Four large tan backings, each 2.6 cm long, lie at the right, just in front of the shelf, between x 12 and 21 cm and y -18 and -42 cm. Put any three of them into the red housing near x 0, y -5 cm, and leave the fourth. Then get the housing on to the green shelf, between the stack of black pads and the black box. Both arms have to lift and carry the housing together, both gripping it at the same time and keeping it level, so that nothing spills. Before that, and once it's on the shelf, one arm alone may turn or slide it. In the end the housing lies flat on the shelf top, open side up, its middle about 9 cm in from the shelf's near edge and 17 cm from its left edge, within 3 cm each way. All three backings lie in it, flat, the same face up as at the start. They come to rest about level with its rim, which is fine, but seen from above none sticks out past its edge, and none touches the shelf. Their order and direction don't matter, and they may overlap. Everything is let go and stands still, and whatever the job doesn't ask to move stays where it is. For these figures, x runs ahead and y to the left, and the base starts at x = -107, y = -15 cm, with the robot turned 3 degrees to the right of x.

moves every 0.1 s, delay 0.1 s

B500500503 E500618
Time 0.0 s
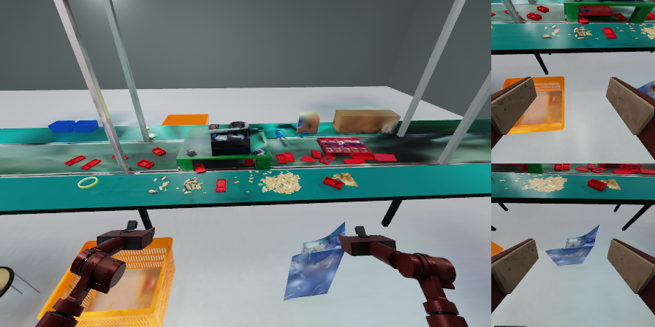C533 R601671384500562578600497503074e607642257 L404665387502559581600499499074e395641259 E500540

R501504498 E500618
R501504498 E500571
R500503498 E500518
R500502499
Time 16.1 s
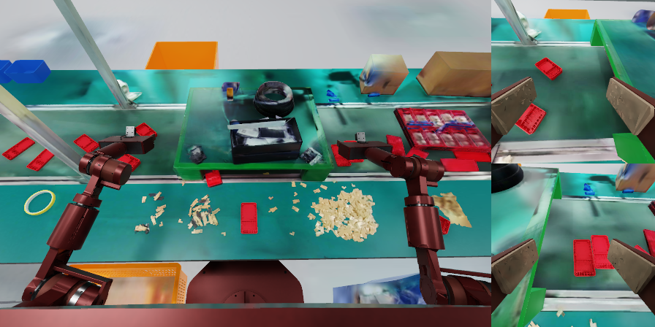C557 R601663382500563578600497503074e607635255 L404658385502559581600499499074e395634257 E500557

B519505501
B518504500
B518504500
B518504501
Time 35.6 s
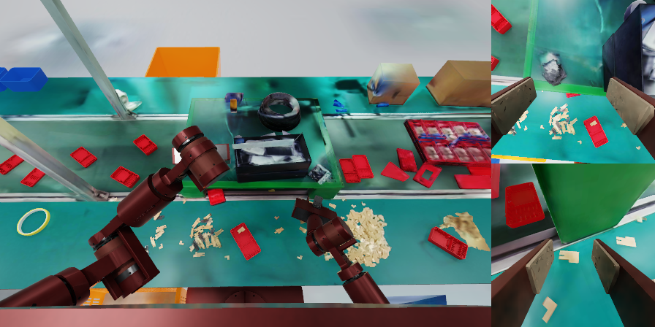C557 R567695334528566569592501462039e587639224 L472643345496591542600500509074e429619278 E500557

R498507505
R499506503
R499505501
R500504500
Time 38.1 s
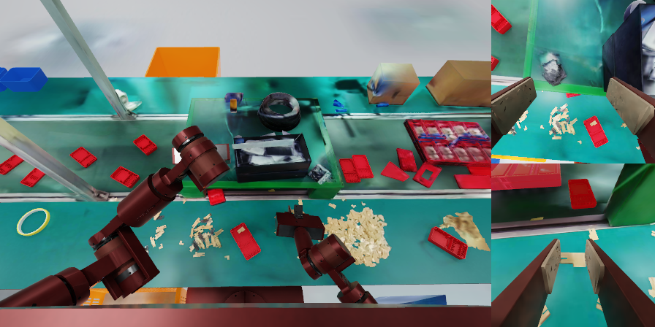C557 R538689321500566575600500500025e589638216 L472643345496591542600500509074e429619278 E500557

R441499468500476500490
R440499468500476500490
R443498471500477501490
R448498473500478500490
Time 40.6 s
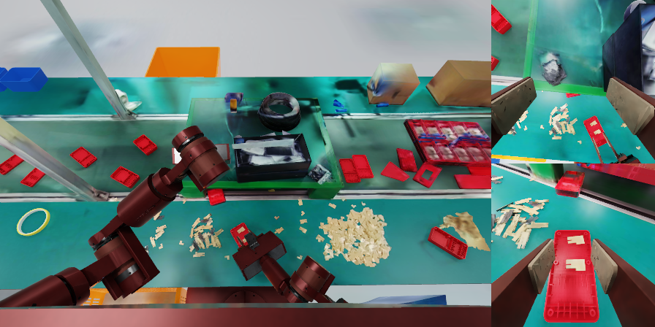C557 R503687301461566564586501551037e594639219 L472643345496591542600500509074e429619278 E500557

R554496529498510499500
R559501532497511499500
R562502534498511499500
R563503534498511498500
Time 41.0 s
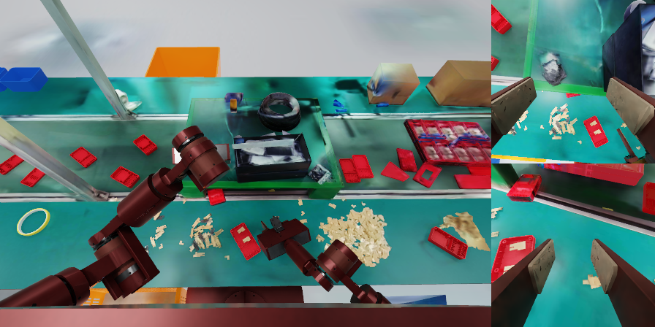C557 R528687315473569567593501536037e604639222 L472643345496591542600500509074e429619278 E500557

R560502533498510498500
R558502532498510499500
R546507528498509499500e511498508
R534511524498507499500e504499508
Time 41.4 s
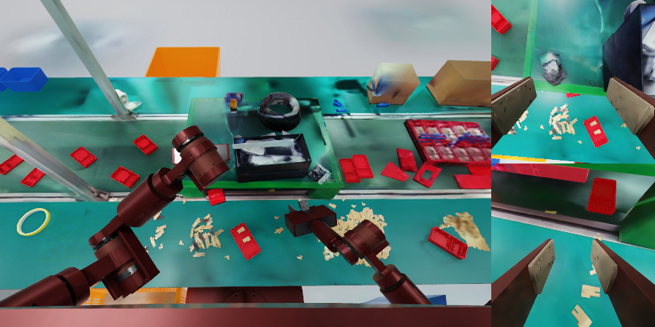C557 R553689329486572568598500521037e612639227 L472643345496591542600500509074e429619278 E500557

R516514515499503500500
R502514508
R499508503
hold
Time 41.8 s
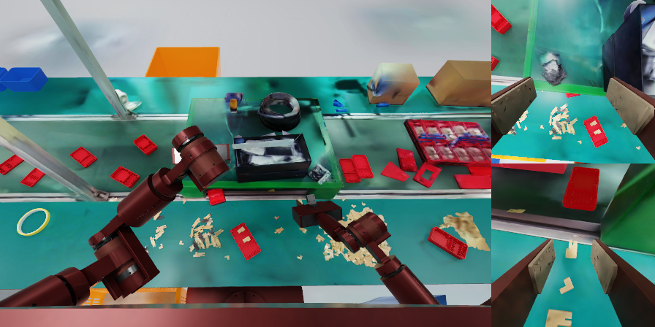C557 R557694333487573567598500519037e613638229 L472643345496591542600500509074e429619278 E500557

hold
hold
R498504503500500500493
R496507506500500500493
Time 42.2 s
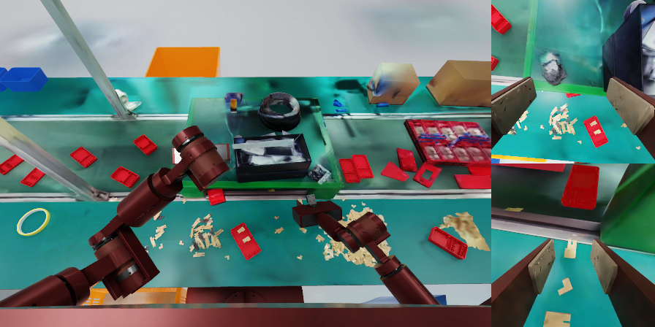C557 R556695334487573568598500519033e612639229 L472643345496591542600500509074e429619278 E500557

R497507505
R498507503
R499505501
R500504500
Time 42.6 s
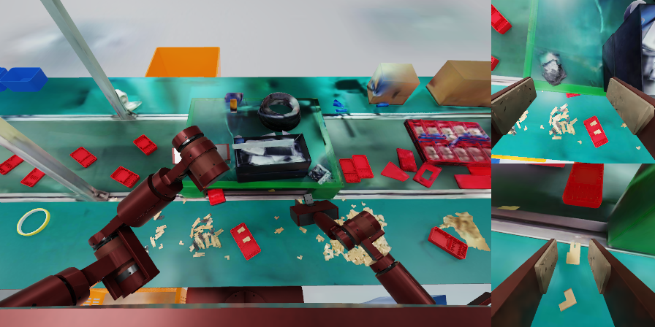C557 R555698335487573568598500519031e611639231 L472643345496591542600500509074e429619278 E500557

R500502500
hold
hold
hold
R500500500500500500477
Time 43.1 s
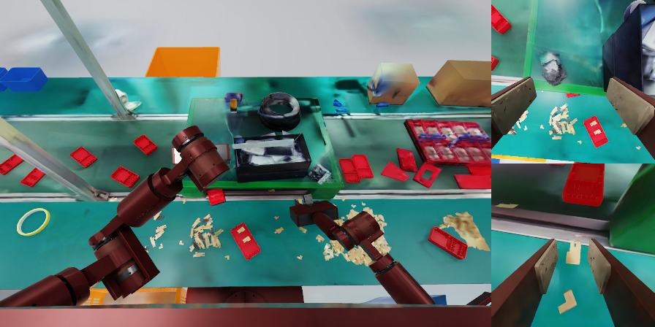C557 R555698335487573568598500519031e611639231 L472643345496591542600500509074e429619278 E500557

R500500500500500500477
R500500500500500500494
R499500500500500500495
R500500500500500500495
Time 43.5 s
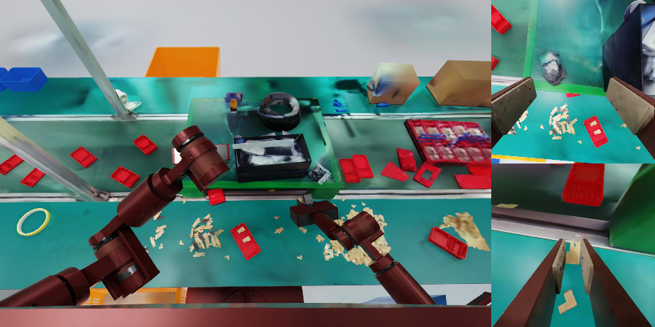C557 R555698335487573568598500519014e611639231 L472643345496591542600500509074e429619278 E500557

hold
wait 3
R498490497 L503504491498498500500
R496480495 L506509482497495499500
R480480481500496500490 L512516464494491498500
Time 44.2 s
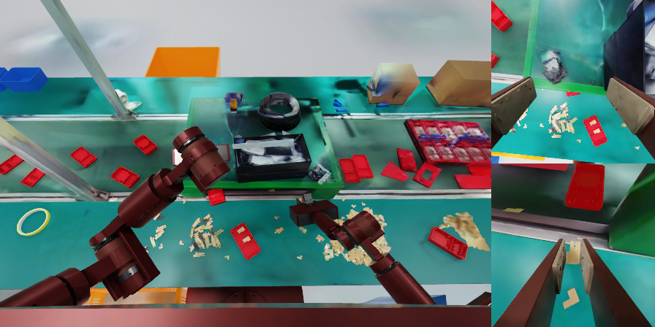C557 R554694334487572568598500519014e610639229 L473645342495591540599500513074e430619276 E500557

R464483467500492500490 L517523449491487498500e509507483
R453489459500489500490 L520529443490486497500e507508481
R448496454500488500490 L520532443490487497500
R446499453500488500490 L522541452491488498500
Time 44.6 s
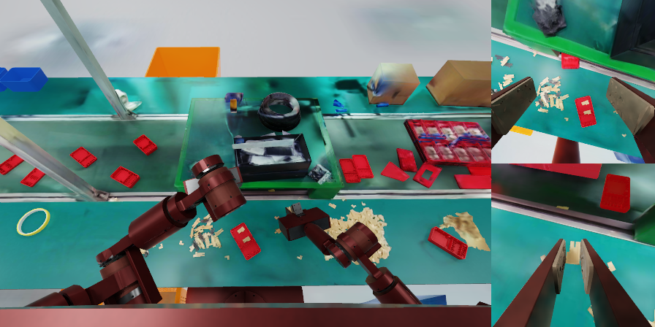C557 R535689318477572565594500533014e606639223 L481656318492596525594498534074e434623268 E500557

R446499453500487500490 L523548461492490498500e502507483
R448498455500488500490 L521553477495494499500e498504491
R451498457500489500490 L520556490497497500500
R461504467500491501490 L517549497
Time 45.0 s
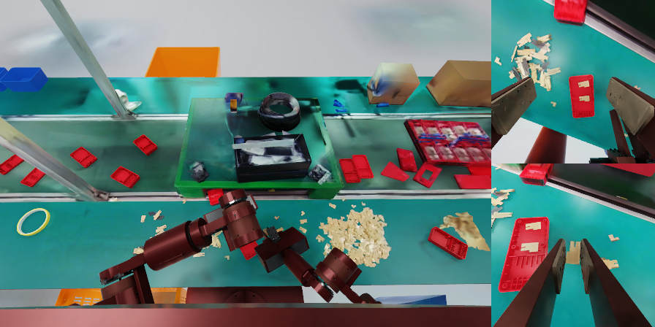C557 R513688298466572560587499550014e599639216 L490679308491598516589501545074e436625262 E500557

R472510476500493501490 L514543502
R486512488500496500490e492498493 L510530503e499495511
R496513497e495499495 L506518503
R499508499 L503508501
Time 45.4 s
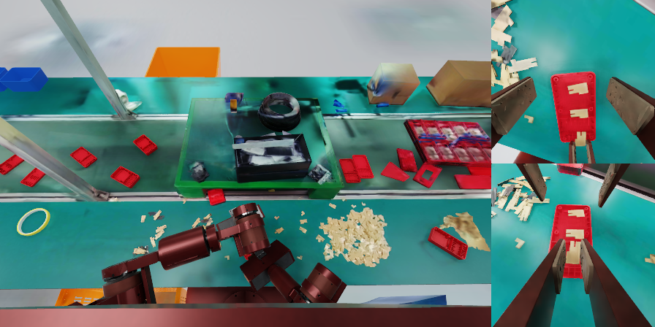C557 R505693291462572558583500556014e596639213 L495693307491598515589501545074e438624263 E500557

hold
hold
hold
R500500500500500500540
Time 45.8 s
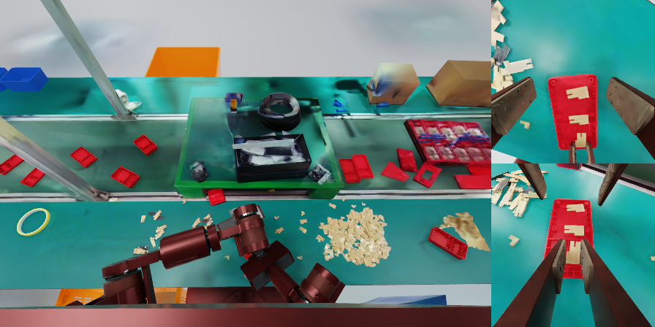C557 R506694291462572557583500556014e595639213 L494694308491598515589501545074e438624263 E500557

R500500500500500500540
R500500501500500500539
R500500500500500500521
hold
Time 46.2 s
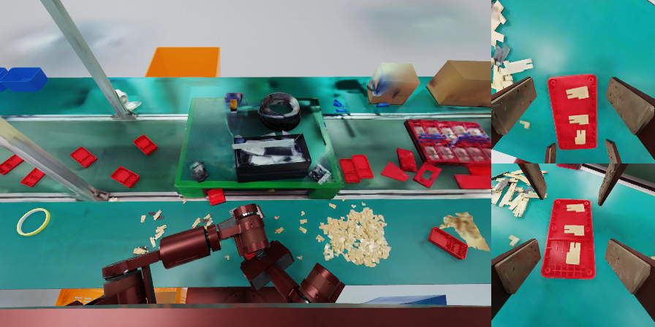C557 R506694291462572557583500556073e595638213 L494694308491598515589501545074e438624263 E500557

hold
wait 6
R500500499503501502500 L501502501
R500499498507501504500 L501505501
R500500496510501506500 L501506501
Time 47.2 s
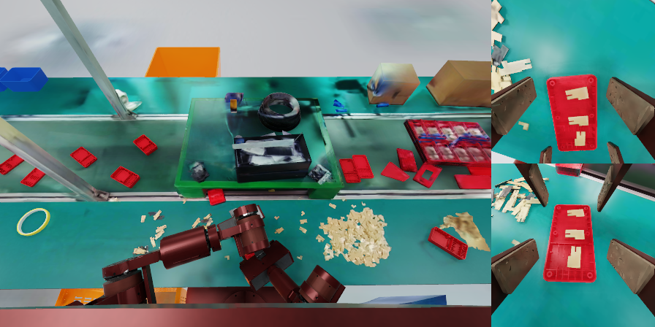C557 R505693291460568562584500555073e596637209 L494695308491598516589501545074e437623264 E500557

R500500495513502508500 L500507501e494497511
R500503495510502506500 L500506500e492496514
R500505495506500503500 L499505502
R500507498503500501500 L500505501
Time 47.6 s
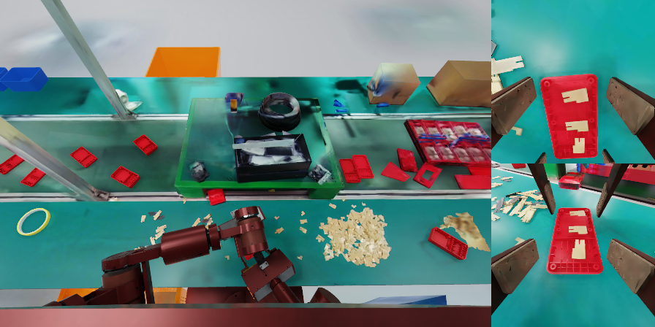C557 R505695289456554571585500553073e596635201 L495698308491598516589501545074e437622266 E500557

R500508499 L500504500
R499504499 Le496498507
Le496498507
hold
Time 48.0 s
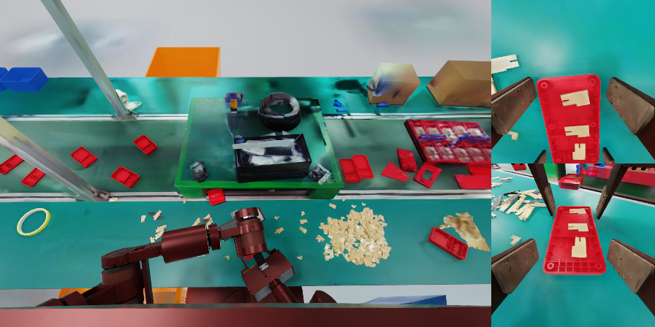C557 R505696289456553572585499553073e594634199 L495699308491598515589501545074e436622268 E500557

hold
R500500501500500500495 L500500500500500500495
R500500501500500500495 L500500500500500500495
R500500500500500500490 L500500500500500500490
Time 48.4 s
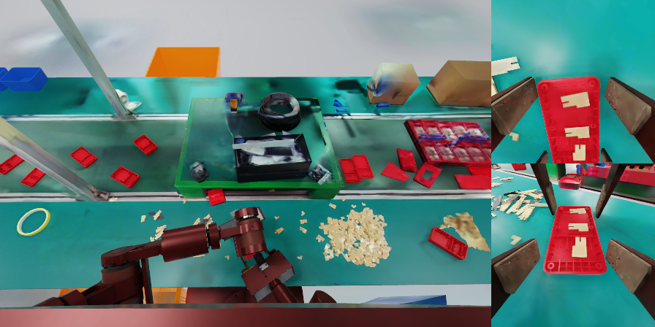C557 R505697289456554572585499553069e594634199 L495699308491598516589501545070e436622268 E500557

R500500500500500500490 L500500500500500500490
R500500500500500500490 L500500500500500500490
R500500500500500500490 L500500500500500500490
R500500500500500500492 L500500500500500500491
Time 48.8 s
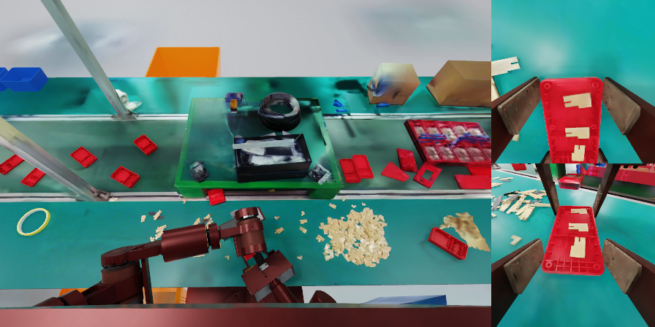C557 R505697289456554572585499553061e594634199 L495699308491598516589501545061e436622268 E500557

R500500500500500500495 L500500500500500500495
R500500500500500500495 L500500500500500500495
R500500500500500500505 L500500500500500500495
L500500500500500500505
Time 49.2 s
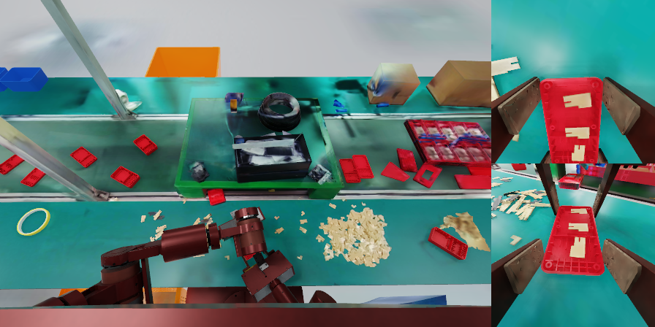C557 R505697289456554572585499553061e594635200 L495699308491598516589501545061e435622269 E500557

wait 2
R497495504 L497495503
R495490507500499500500 L494490507500499500500
R490482513500498501500 L488482513501498500500
R485476518500497501500 L483475517501497500500e482495520
R481470522500497500500 L478470521500497500500e479492525
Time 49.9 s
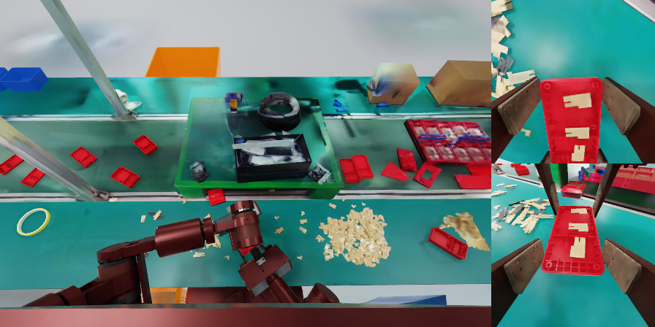C557 R501689294454554571583500555061e595637207 L490692313490598516588501548061e431621272 E500557

R479465526500496501500 L476466525500496500500
R479464526500496501500 L475465525500496500500
R479464526500496500500 L476464524500496500500
R478465527500496501500 L475466525500496500500
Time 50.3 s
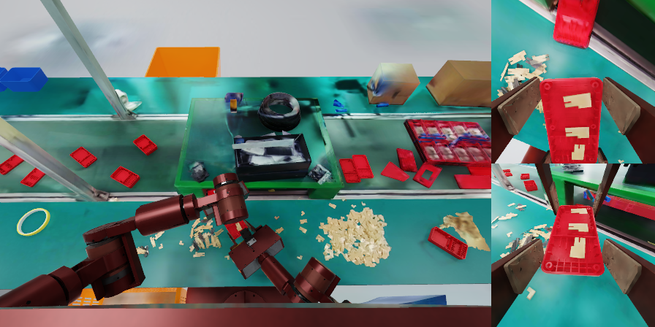C557 R492674305449554567580499560061e592639222 L480677323490598515585500553061e424617282 E500557

R478466528500496501500 L475467527500496500500e483483525
R479471533500497500500 L476472532500497501500e484480526
R479477538500497500500 L478477538501497501500
R482487541500501500500 L484487542501501500500
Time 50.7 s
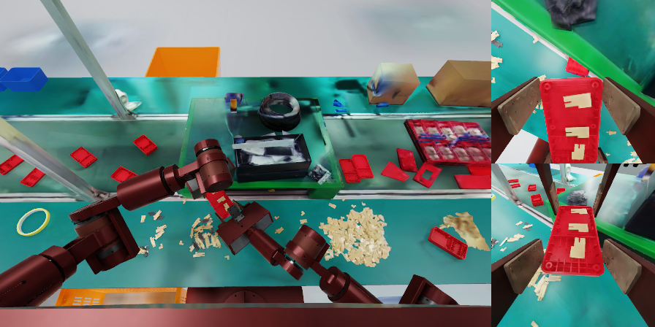C557 R483663319446554564576500564061e583639237 L470665336489598514582501557061e418610291 E500557

R485495544501505500500e471491524 L488496546500506500500
R487498541501511500500 L494499545500511500500
R489499537500515500500 L498500544501514500500
R489499529500514500500 L501499537501514500500
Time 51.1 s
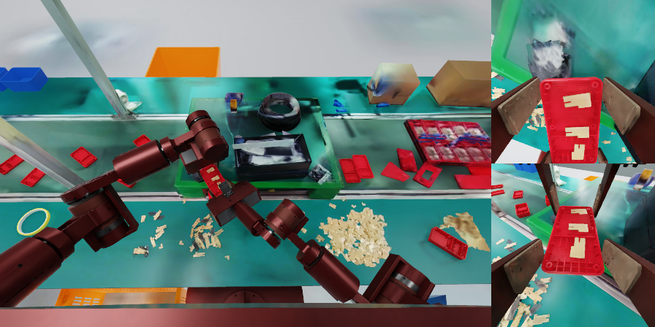C557 R477662336456554572586500552061e570635246 L467664355492598515590500544061e418601298 E500557

R491498525501513500500 L502499530500513500500
R493499517501509500500e482489515 L501500521500509500500e506483509
R495499511500506500500e492493518 L501500514500506500500e503486507
R498498507 L500499508
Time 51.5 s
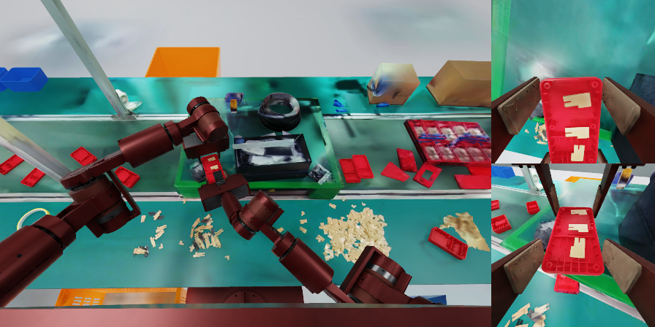C557 R475662345468554578593501538061e560630249 L468665365495599516595500530061e421595302 E500557

R499499501 L500499502
hold
hold
R505503502500498500500 L502503502500498500500
R509506504500497500500 L506506503501497500500
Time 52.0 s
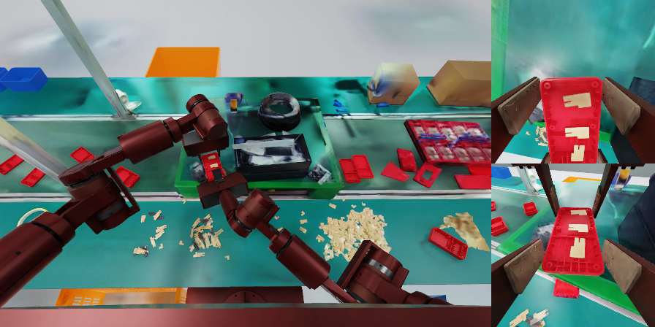C557 R475662345467554578592501538061e560630252 L468665366494599516595501531061e423593302 E500557

R510511504500497499500 L507510503501497500500
R508514504500497500500e518505511 L507514503
R505515502e513503511 L505514501
R502514501 L502514500
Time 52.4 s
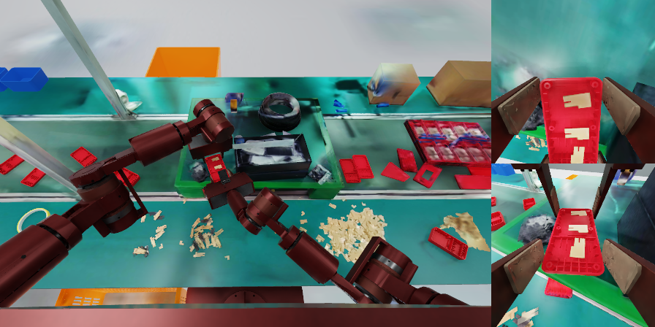C557 R478667347464553577591501542061e565631254 L470670367494598517594500534061e427593301 E500557

R500511501 L500511500e504496500
R500508500 L500508500e503495502
R500503500 L500503500
hold
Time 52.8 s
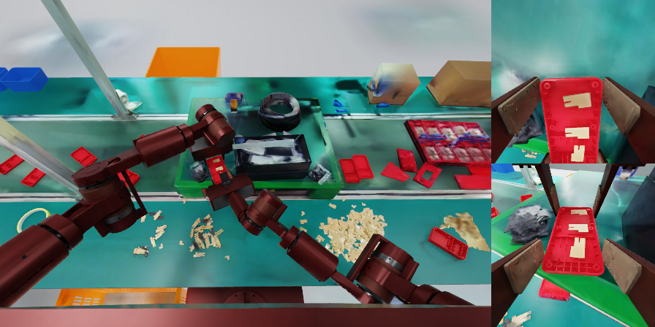C557 R478670347464553577591500542061e566632255 L471673367494598517594500534061e429592301 E500557

hold
hold
L500500500500499500514
L500500500500499500508
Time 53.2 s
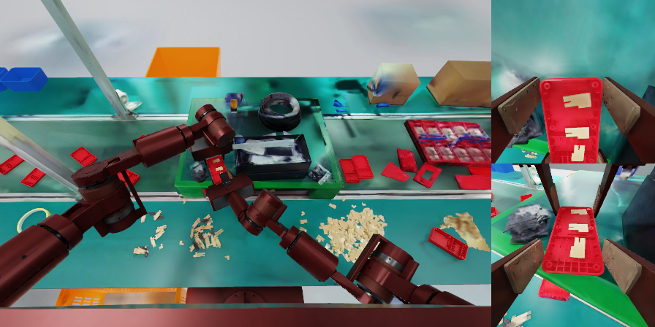C557 R478670347464553577591500542061e566632255 L470673367494598517594500534070e428592301 E500557

hold
hold
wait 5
L500493500
L500486500
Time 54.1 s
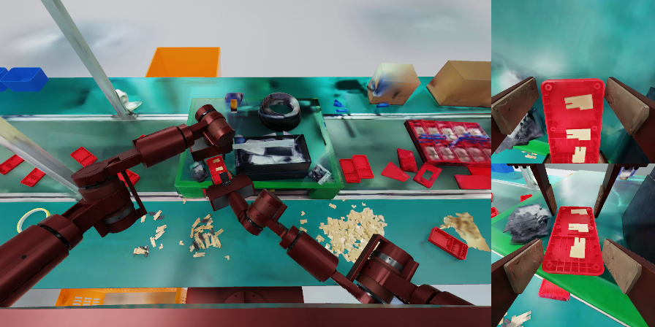C557 R478671347464553577591500542061e566632255 L471673367494598517594500534069e427592302 E500557

L494477500
L488470501
R501500501501502500500 L483472502
R502501502500505500500e496497506 L481476502
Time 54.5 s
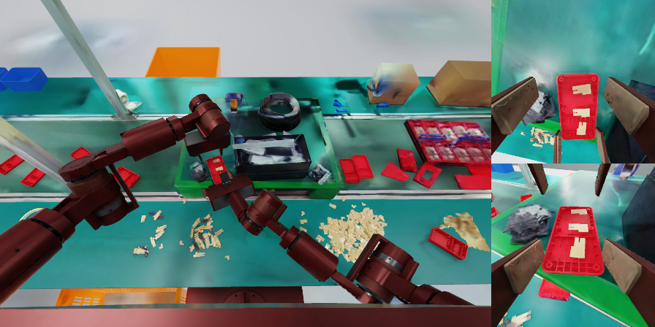C557 R479670348465553577591501541061e565631255 L467662367494598517594500534069e420590304 E500557

R502500504500507499500e492495508 L485483502e482491507
R503499506501508499500 L490489501e488492506
R501499504500507500500 L495494501
R501499503500505500500 L499499500
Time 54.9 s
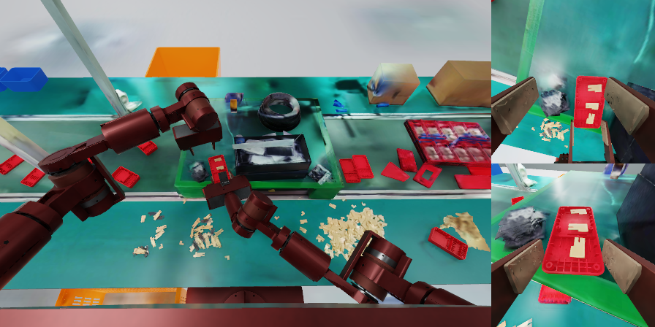C557 R478671348473553580595500532061e562629256 L462656368494598517594500534069e414588307 E500557

hold
hold
hold
hold
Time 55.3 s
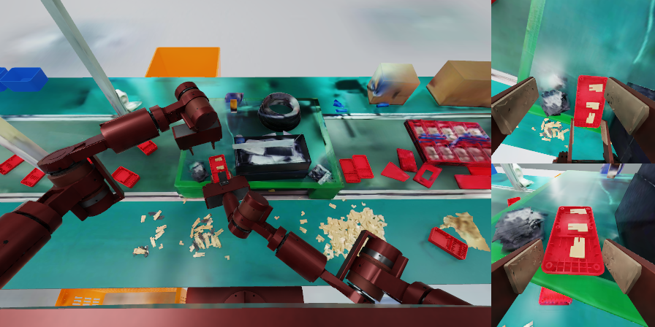C557 R478671349474554580595500530061e560629256 L462656368494598517594500534069e414588307 E500557

hold
hold
R500500500500500500514
R500500500500500500508
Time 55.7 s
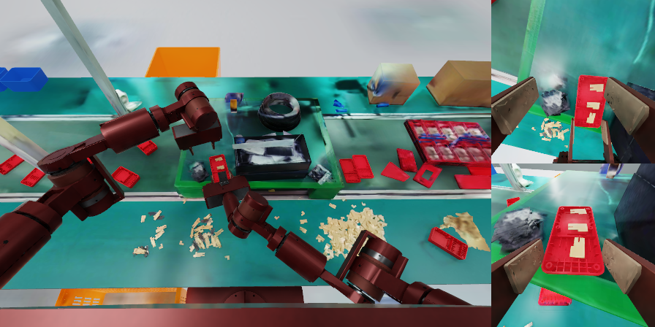C557 R479671349475554581595500530070e560629256 L462656368494598517594500534069e414588307 E500557

hold
hold
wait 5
R499493499
R499486498
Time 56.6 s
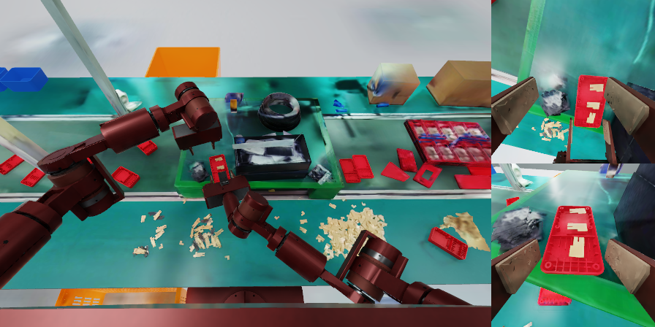C557 R479670349475554581596500529069e561629255 L462656368494598517594500534069e414588307 E500557

R501480491
R502476484
R504482477e510506494
R505488474e512507493
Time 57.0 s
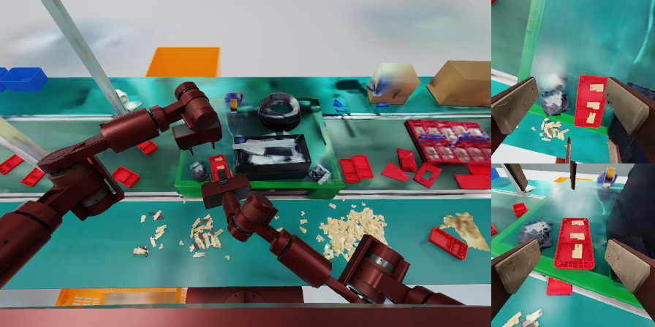C557 R480660343475553581596501529069e562630253 L462656368494598517594500534069e414588307 E500557

R504493481
R502495488
R502498494
hold
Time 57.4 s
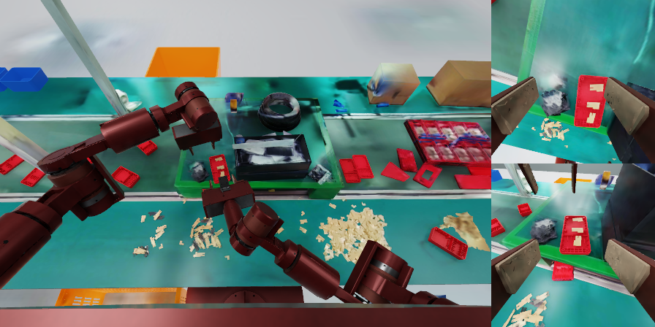C557 R481658337475554581596501529069e564632251 L462656368494598517594500534069e414588307 E500557

hold
hold
hold
hold
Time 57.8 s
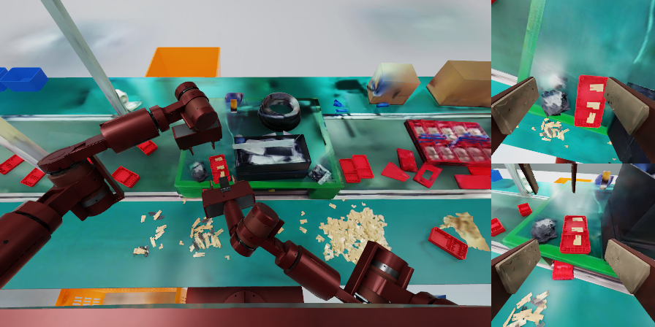C557 R481658337475554581596501529069e564632251 L462656368494598517594500534069e414588307 E500557

hold
hold
hold
hold
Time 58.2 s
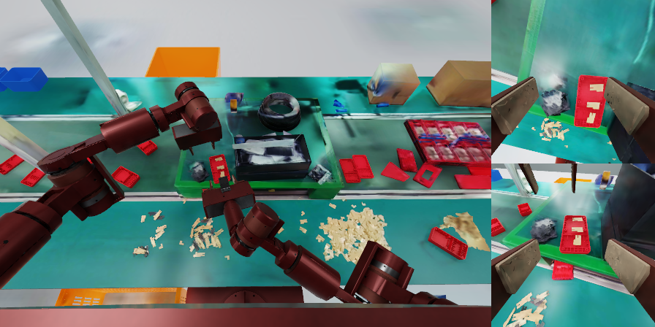C557 R481658337475554581596501529069e564632251 L462656368494598517594500534069e414588307 E500557

hold
hold
hold
hold
